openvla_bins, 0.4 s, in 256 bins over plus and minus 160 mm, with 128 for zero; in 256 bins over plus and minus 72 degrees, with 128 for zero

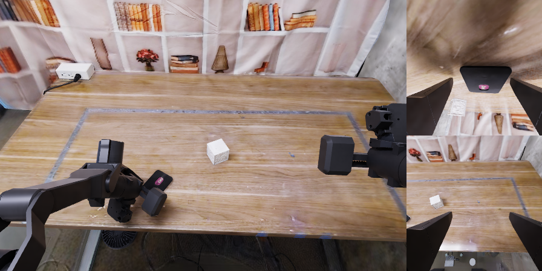R 284 25 459, 1 -15 99, 100 4 0, 86. L -152 156 707, 39 25 89, -80 -39 46, 86. Camera 644, 0 -68 -73

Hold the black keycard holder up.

128 128 128 128 128 128 255 130 122 129 111 113 137 255
